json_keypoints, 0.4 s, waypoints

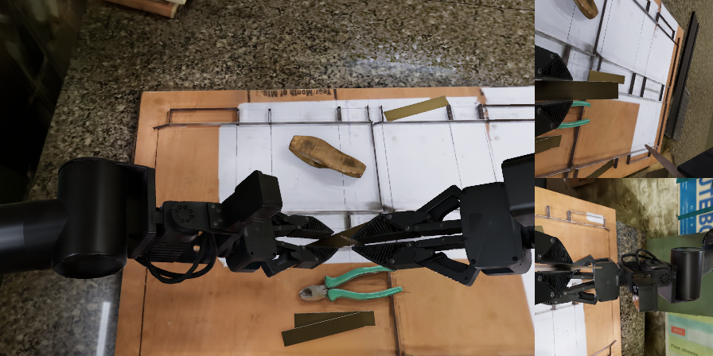R 299 -93 280, -6 79 -61, 100 8 0, 7. L 333 -61 123, 17 -81 -55, -95 -29 13, 23. Camera 170 6 776, 37 5 -93, 12 -99 0
{"right": {"points": [306.4, -188.1, 352.4, 285.3, -94.0, 279.7, 312.2, -91.7, 279.8]}, "left": {"points": [312.5, 36.8, 189.4, 313.0, -67.1, 125.7, 353.8, -54.6, 120.2]}}

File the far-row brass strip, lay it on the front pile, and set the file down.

{"right": {"points": [306.4, -188.0, 352.4, 288.8, -93.6, 279.7, 308.7, -92.0, 279.7]}, "left": {"points": [268.0, -9.5, 165.0, 274.5, -91.8, 77.3, 292.9, -84.5, 74.2]}}
